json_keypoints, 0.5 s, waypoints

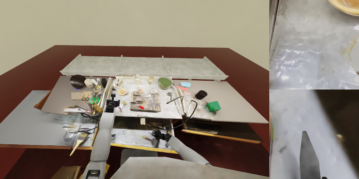R 318 -152 67, 28 61 -74, 91 -42 0, 16. L 598 292 380, 77 10 -63, -1 -99 -16, 89. Base. Camera 160 60 1114, 63 0 -77, 0 -100 0
{"right": {"points": [284.4, -224.6, 156.3, 302.3, -144.0, 67.4, 334.5, -159.1, 67.4]}, "left": {"points": [505.8, 280.2, 455.0, 598.1, 237.8, 370.9, 598.8, 345.5, 388.1]}, "base": [0.0, 0.0, 0.000]}

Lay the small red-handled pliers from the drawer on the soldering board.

{"right": {"points": [286.2, -214.3, 334.6, 318.7, -133.0, 251.9, 336.3, -142.4, 252.0]}, "base": [-0.1, 0.0, 0.000]}
